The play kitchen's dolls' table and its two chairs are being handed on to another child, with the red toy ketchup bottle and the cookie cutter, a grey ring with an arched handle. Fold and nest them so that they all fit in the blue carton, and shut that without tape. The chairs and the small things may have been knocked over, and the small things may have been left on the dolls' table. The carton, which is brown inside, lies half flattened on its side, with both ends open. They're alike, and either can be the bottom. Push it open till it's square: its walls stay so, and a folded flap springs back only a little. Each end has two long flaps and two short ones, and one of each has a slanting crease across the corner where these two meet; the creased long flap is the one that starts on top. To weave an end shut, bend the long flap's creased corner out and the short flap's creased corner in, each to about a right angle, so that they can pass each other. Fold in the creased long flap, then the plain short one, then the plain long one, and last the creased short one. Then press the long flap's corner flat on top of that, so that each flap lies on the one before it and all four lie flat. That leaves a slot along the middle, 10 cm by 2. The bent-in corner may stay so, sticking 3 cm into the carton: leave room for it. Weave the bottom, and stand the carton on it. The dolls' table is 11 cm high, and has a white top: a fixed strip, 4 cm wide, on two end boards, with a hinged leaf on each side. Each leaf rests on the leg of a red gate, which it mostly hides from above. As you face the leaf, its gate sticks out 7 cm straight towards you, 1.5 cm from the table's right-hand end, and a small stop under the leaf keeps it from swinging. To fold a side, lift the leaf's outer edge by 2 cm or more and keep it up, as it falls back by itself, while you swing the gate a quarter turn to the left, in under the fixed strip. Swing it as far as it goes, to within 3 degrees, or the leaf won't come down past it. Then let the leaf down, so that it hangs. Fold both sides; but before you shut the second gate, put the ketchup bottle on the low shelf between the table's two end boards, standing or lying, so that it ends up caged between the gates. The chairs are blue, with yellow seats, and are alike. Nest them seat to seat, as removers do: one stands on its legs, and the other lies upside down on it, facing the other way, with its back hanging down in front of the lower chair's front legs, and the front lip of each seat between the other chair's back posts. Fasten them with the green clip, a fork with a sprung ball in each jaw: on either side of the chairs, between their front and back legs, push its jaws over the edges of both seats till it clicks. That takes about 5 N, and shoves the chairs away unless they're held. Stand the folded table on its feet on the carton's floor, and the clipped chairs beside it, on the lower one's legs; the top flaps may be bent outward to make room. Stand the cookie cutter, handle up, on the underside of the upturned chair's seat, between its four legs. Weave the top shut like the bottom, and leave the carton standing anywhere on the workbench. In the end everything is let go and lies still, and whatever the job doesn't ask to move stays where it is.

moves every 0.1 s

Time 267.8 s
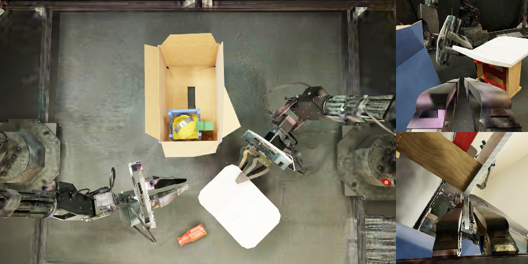C584 R520682240436511424534415460008 L492679238596514523481475595006

R498504504483500486500 L475492480521498507500
R498505503483501486500 L476493480520498506500
R499505503483501486505 L476492480520497506505
R499505503483500486505 L475492479520497506505
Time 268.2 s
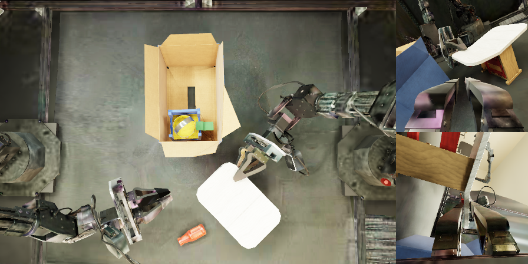C584 R519684241437507422517404478010 L483676232594515530481449584009

R499505503483500486511 L476491478520498506506
R499504502482500486508 L478490477520498505500
R501504501486500490517 L479490477520498505505
R503504501490500493514 L478489476520498505500
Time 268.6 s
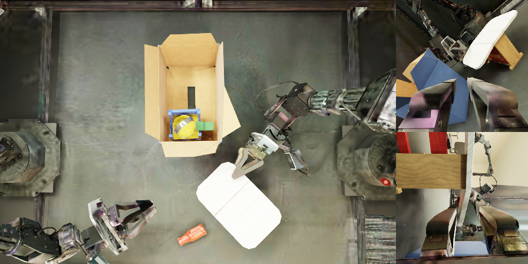C584 R519686241438503422502400495028 L474673226592512537483427566015

R504502501494500496520 L478490476520498505500
R504502502496501497514 L478491476520498505500
R512502510498500498512 L478492476520498506506
R520501519498500499506 L477493475520498506506
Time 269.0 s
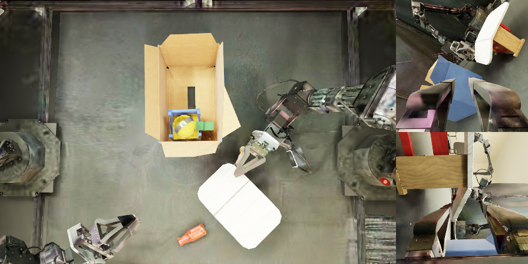C584 R521687244438502422500400497048 L466668220590509543487411545020

R527500527 L479493476519498505506
R530500529 L480494477518499505500
R527500522 L485496482514499504500
R521485511501498500500 L486496481513499503500
